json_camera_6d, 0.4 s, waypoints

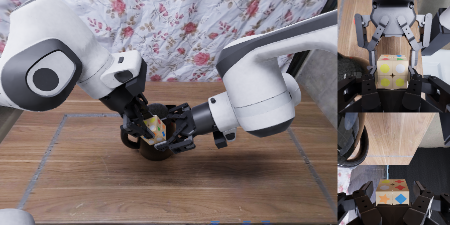R -24 59 533, -88 34 34, 1 72 -70, 69. L -51 33 508, 48 60 64, 1 72 -69, 46. Camera 688, 2 -70 -72
{"right": {"position": [-0.024, 0.059, 0.533], "rotation": [0.479, 0.607, 0.634, 0.010, 0.719, -0.695], "gripper": 0.069}, "left": {"position": [-0.051, 0.033, 0.508], "rotation": [0.876, -0.338, -0.345, 0.007, 0.723, -0.691], "gripper": 0.046}}

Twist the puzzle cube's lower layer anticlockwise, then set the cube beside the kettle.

{"right": {"position": [-0.028, 0.059, 0.536], "rotation": [0.495, 0.602, 0.627, 0.007, 0.718, -0.696], "gripper": 0.069}, "left": {"position": [-0.050, 0.033, 0.507], "rotation": [0.879, -0.335, -0.340, 0.005, 0.719, -0.695], "gripper": 0.006}}
